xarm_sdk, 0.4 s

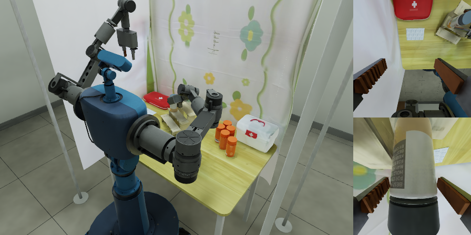R 524 120 158, 30 76 -57, -93 36 0, 68. L 415 376 417, 1 1 -100, -2 -100 -1, 68. Camera -492 -752 940, 63 53 -56, 64 -77 0
right.set_servo_cartesian([523.7, 119.6, 158.1, -179.9, 55.1, -111.0])
right.set_gripper_position(845)
left.set_servo_cartesian([414.7, 375.8, 417.5, -179.6, -0.6, -1.4])
left.set_gripper_position(850)

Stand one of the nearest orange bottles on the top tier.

right.set_servo_cartesian([521.5, 113.5, 173.4, -179.9, 55.1, -111.0])
right.set_gripper_position(848)
left.set_servo_cartesian([414.7, 375.8, 417.5, -179.6, -0.5, -1.4])
